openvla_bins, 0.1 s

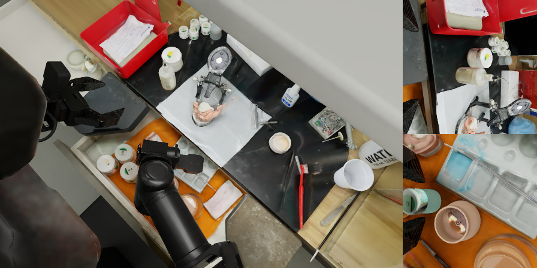R -161 125 913, -22 31 92, -9 94 -34, 54. L -226 -104 783, 63 -27 73, 63 72 -28, 95. Camera 761, 0 -34 -94

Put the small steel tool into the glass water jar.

128 125 120 128 128 128 146 128 128 128 128 128 128 255
